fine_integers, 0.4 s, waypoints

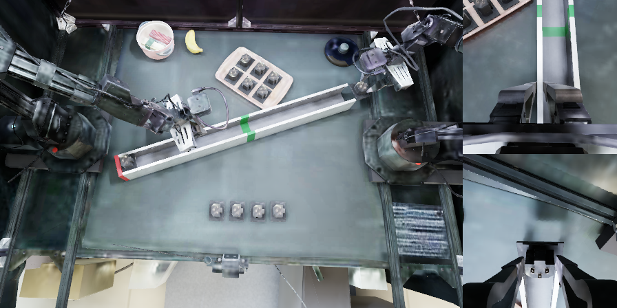R 179 -371 84, -9 28 -96, -93 -36 -2, 31. L 33 95 60, 20 -53 -83, -94 -35 0, 8. Camera -270 -1 813, 30 2 -96, 4 -100 -1
17880,-37110,8449,-24244,16609,3527,3115,3254,9512,5966,22301,-15518,6916,779

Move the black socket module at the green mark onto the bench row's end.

15935,-38680,9449,-24164,16796,3704,2114,3249,9552,6015,22217,-15444,6907,0
